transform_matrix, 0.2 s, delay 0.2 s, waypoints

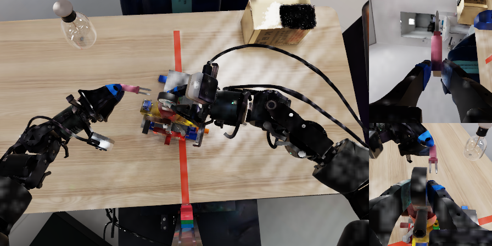R 318 22 247, 27 90 -35, 96 -29 1, 14. L 357 127 213, 54 -84 4, -1 -6 -100, 12. Camera 154 1 750, 22 -2 -98, -5 -100 1
right matrix: 0.089 0.958 0.272 0.318 0.341 -0.286 0.896 0.022 0.936 0.013 -0.352 0.247; gripper: 0.014
left matrix: -0.844 -0.011 0.537 0.357 -0.535 -0.056 -0.843 0.127 0.039 -0.998 0.041 0.213; gripper: 0.012

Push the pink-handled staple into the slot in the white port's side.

right matrix: 0.093 0.958 0.270 0.318 0.347 -0.286 0.893 0.022 0.933 0.010 -0.359 0.247; gripper: 0.000
left matrix: -0.863 0.032 0.504 0.343 -0.504 -0.021 -0.863 0.119 -0.017 -0.999 0.034 0.210; gripper: 0.000
